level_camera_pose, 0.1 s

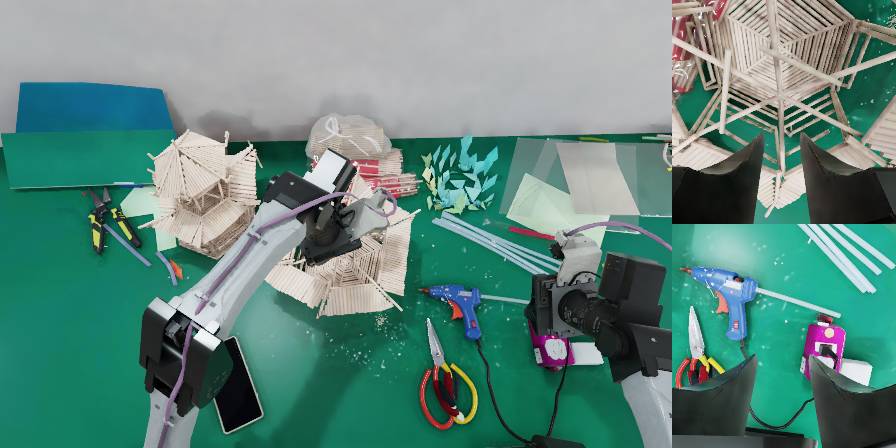R 370 738 198, -10 81 57, 99 1 16, 50. L -22 765 314, 26 96 11, 32 2 -95, 35. Camera 889, 1 90 44, 100 -1 0
R592684300490581557599501516050 L494691328526596511532502405035

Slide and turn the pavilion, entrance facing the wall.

R592685300490581557599501516051 L494694329524597509533500406034
